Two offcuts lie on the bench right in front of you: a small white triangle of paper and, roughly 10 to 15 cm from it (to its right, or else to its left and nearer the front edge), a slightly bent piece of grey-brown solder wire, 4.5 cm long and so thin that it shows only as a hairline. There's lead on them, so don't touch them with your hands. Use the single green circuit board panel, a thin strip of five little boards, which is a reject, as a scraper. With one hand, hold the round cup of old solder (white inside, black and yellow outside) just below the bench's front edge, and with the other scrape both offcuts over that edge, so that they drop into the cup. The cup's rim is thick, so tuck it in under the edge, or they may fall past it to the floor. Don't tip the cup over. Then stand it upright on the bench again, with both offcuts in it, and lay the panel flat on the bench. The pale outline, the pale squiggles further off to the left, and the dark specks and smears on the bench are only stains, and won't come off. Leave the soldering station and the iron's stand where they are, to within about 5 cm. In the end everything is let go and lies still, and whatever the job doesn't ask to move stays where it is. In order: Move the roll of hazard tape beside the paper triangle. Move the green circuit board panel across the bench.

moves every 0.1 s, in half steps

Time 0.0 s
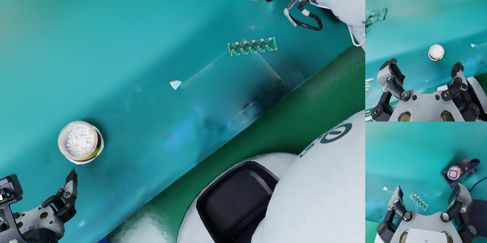C577 R538673371443561555570501572121e626664286 L436666264470558576593500537120e516653172

R507514488498488493493 L503512512503508500500
R517526475495474486492 L506522525507516500500
R527532475495472481488 L507530530507518500500
R527534478495472481492 L505530529507518500500
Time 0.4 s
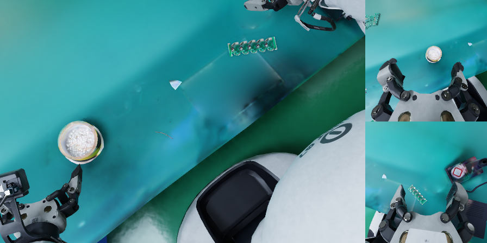C577 R541677366440568542556497583109e631662288 L438670269478554581596499527120e514653173

R524534475496470482488 L507530530507518500500
R524534475496472482491 L505532529506518499500
R524536475495472481487 L507534528506520499500e457492484
R523538477495470481491e541472542 L505534526507520500500e451486478
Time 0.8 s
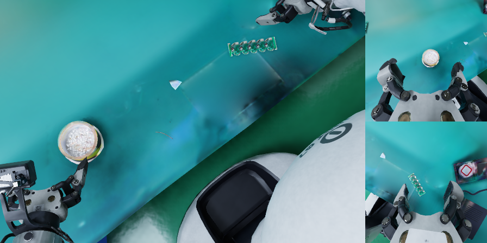C577 R545684360442577527536495593094e638658293 L439675275489549586599498513120e508653173

R521542479495470481487e540468546 L507542523504520501500
R521546479496470482491 L507546523506518499500
R519548479496472482487 L506544525507518500500e452490494
R517550481495472481491 L505548524507518500500e441484488
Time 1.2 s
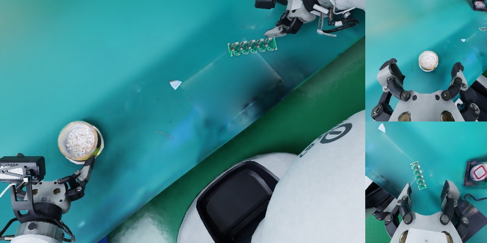C577 R549694355448585512514495599078e643653301 L440684280500544590600499500120e500652172

R515550484495472484485e515472549 L505552516503518500500
R511542489495478486490e515470547 L505544514504514498500
R513536493497482488494 L500532513504512501500e457488500
R505520496498488493500 L500520507503506500500e457478484
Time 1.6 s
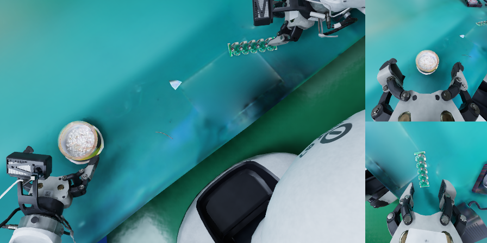C577 R551702352455589501499498600066e644649308 L441691283509541591600499491120e492650173

R505516496499492494491 L503520502500506500500
R505516496499490494491e504486521 L506520505500508500500
R506518495499490494494e506482525 L504518505500506500500e464482495
R506514499499492494500 L499512504502504501500e459474488
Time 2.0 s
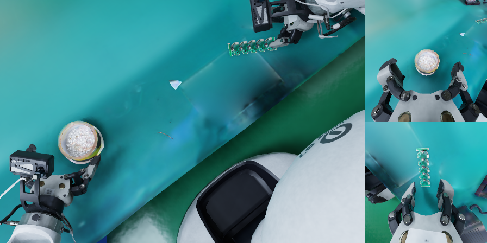C577 R552705351458591498492499600057e645648311 L441694284512540591599500487120e486647171

R502512497498494496500 L502516501500506500500
R502512497500494497500 L503516502
R502512497500494497500 L502512504500504500500e468482498
R504512498498494496500e501488518 L502510504502506501500e461476495
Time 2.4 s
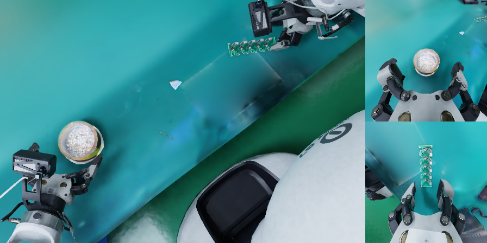C577 R552708350460592495488500599057e644647312 L442696285515539591599500484120e481645171

R503506500e503484520 L500510500
R503502502 L500506500
hold
hold
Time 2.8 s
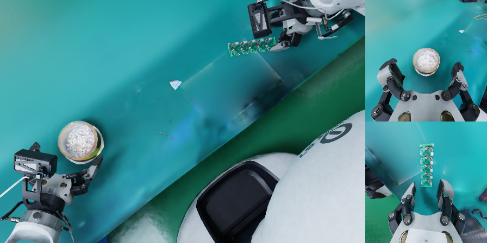C577 R553708350461592494487501599057e645646314 L442697285516539591598500483120e478643171

hold
R499512502501498498493 L503522515
R500524500501498498493 L505538526
R500522497 L506530525
R500516497 L503524520e482498517
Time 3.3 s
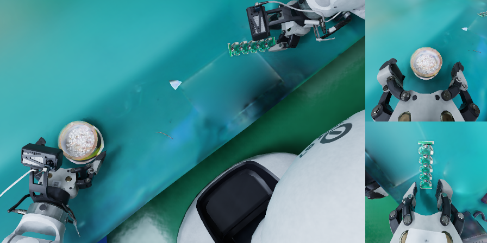C577 R553711350462592495486500599050e644646314 L442703289516539591599500483120e478646175

R500514497 L503524520e479496514
R498512496 L505524514
R498510496 L503518512
R500508497 L503514512
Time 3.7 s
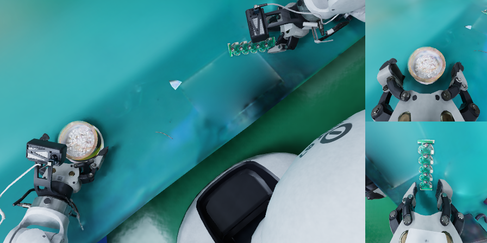C577 R553713350462592495486500599050e643647314 L443707292516539591598500483120e475646178

R500506497e504494505 L504512511
R500504497e504494505 L503510510e487496507
R502502501 L501510508e485494506
R500502500 L502510504
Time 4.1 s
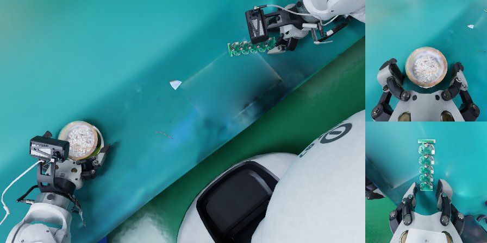C577 R553714350462592494486500599050e644646314 L443709294516539591598500483120e474646180

R500506500 L500504503500500500460
R500508500 L500502503500500500460
R498508499 L502500501500500500463
R498504499 L502500501500500500476
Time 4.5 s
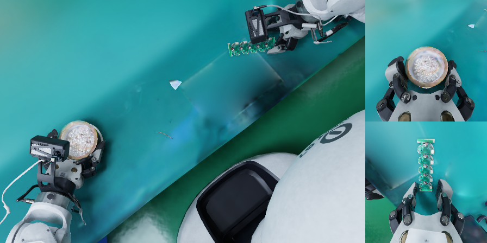C577 R552715350461592495486500599050e644646314 L443709294516539591598500483095e474645180

R500504497 L502500501500500500476
R501504496 L502500501500500500476
R500504497
R501504498
R501504498
R502504497
R502502497 L518476493
R502498497 L534452488
R502498497500500500488 L550458480
